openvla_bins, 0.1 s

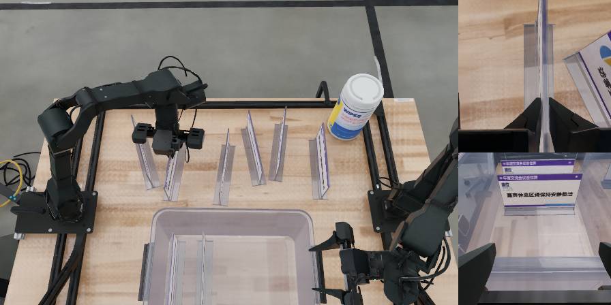R 195 263 817, -88 20 43, 1 -90 45, 80. L -163 5 1024, -4 72 70, -99 -10 5, 4. Camera 1037, 0 -44 -90

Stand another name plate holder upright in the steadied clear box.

128 128 128 128 128 128 255 127 122 114 129 137 123 0
